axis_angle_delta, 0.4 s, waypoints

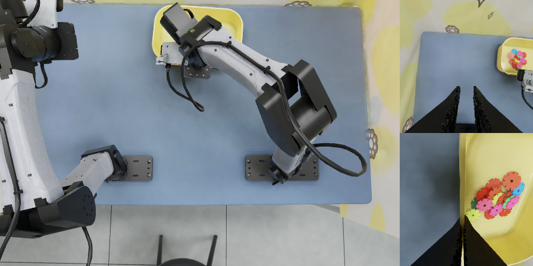R 287 1 49, 17 3 -99, 98 -8 16, 3. L 270 272 248, 47 -2 -88, 0 -100 2, 23. Camera -3 -13 847, 12 1 -99, 0 -100 -1

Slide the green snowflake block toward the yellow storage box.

right position: 0.3 0.7 -0.5; rotation: 0.95 -0.04 0.30 1.9; gripper: 3.8
left position: 0.0 0.0 0.0; rotation: 0.73 0.47 -0.49 0.8; gripper: 2.2
